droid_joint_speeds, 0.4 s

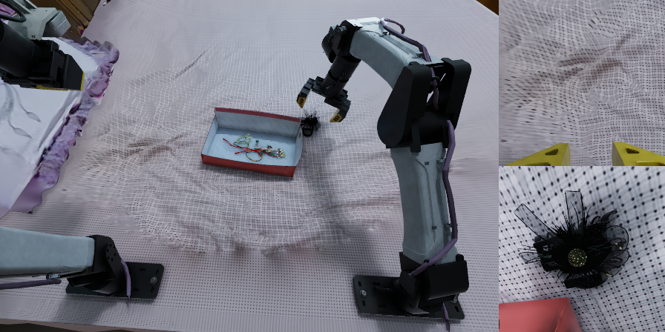R joints 12 142 137 -78 -10 37, 487 -174 82, 8 19 -98, -40 -90 -20, 94. L joints 14 77 99 -83 5 12, 278 361 310, 48 2 -87, 1 -100 -2, 22. Camera -69 -5 548, 59 6 -81, 6 -100 -3

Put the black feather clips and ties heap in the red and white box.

[0.00, 0.03, -0.21, 0.23, 0.00, 0.00, 0.00, 0.00, 0.00, 0.00, 0.00, 0.00, 0.00, 0.76]
